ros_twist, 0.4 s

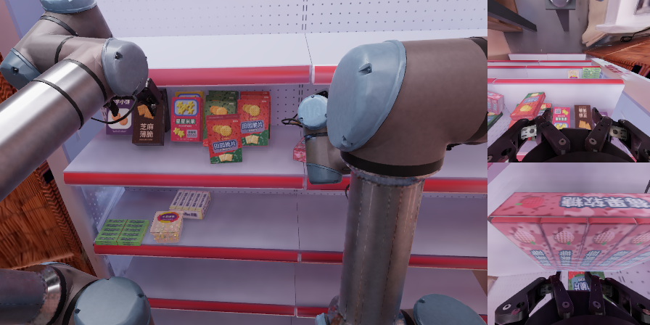R 588 -180 47, 76 -33 -56, 40 92 0, 52. L 377 333 206, 48 -1 -88, 2 100 -1, 87. Camera -344 -3 540, 83 10 -54, 9 -99 -4

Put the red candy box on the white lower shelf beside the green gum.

right_twist: {linear: {x: -0.030, y: 0.013, z: 0.002}, angular: {x: 0.03, y: 0.07, z: 0.00}}
right_gripper: {position: 0.052}
left_twist: {linear: {x: 0.000, y: 0.000, z: 0.000}, angular: {x: 0.00, y: 0.00, z: 0.00}}
left_gripper: {position: 0.088}
